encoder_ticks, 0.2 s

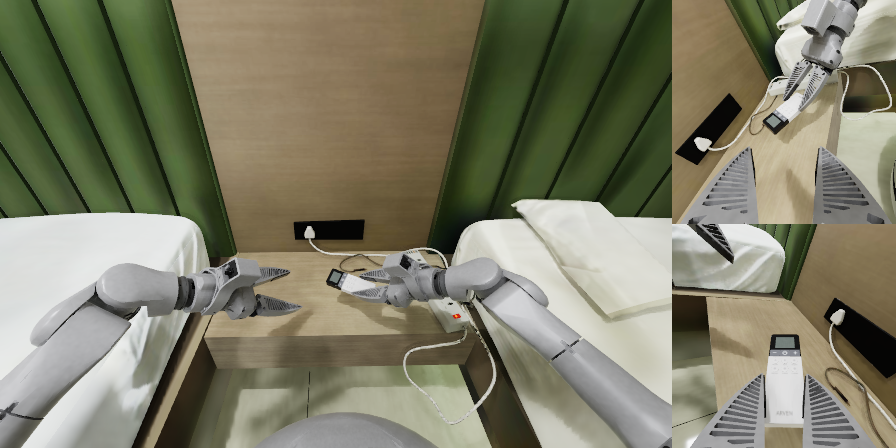R joints -41 -37 -20 -106 2 -25 43, 584 -53 123, 51 66 -56, 86 -43 29, 49. L joints 63 42 -5 -126 0 23 -54, 505 131 190, 53 -64 -55, -85 -37 -38, 84. Base. Camera 38 24 690, 84 -1 -55, -1 -100 0
1576,1625,1815,848,2067,1763,2541,49,2766,2528,1990,620,2048,2314,1434,84,0,0,2048

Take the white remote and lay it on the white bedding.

1651,1614,1764,928,2052,1878,2617,7,2652,2560,2074,708,2052,2257,1387,85,0,0,2048
